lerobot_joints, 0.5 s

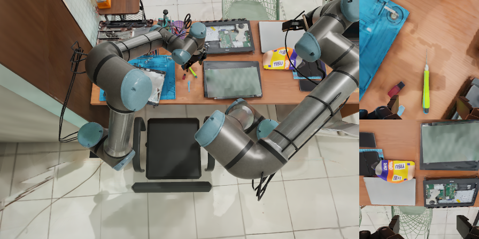R joints 44 -127 110 -95 -70 -42, 374 -464 442, 50 -2 -87, 0 100 -3, 87. L joints -127 -119 -94 -57 90 -247, 429 -83 63, -1 0 -100, 50 -86 -1, 86. Camera -208 4 1136, 29 0 -96, -1 -100 0
{"right_j1.pos": 44.2, "right_j2.pos": -127.1, "right_j3.pos": 109.6, "right_j4.pos": -95.4, "right_j5.pos": -70.2, "right_j6.pos": -41.9, "right_grip.pos": 100, "left_j1.pos": -126.6, "left_j2.pos": -119.2, "left_j3.pos": -94.3, "left_j4.pos": -56.8, "left_j5.pos": 90.0, "left_j6.pos": -246.7, "left_grip.pos": 98}

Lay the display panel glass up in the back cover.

{"right_j1.pos": 44.2, "right_j2.pos": -127.1, "right_j3.pos": 109.6, "right_j4.pos": -95.4, "right_j5.pos": -70.2, "right_j6.pos": -41.9, "right_grip.pos": 100, "left_j1.pos": -125.6, "left_j2.pos": -117.6, "left_j3.pos": -94.9, "left_j4.pos": -57.8, "left_j5.pos": 90.0, "left_j6.pos": -244.7, "left_grip.pos": 100}
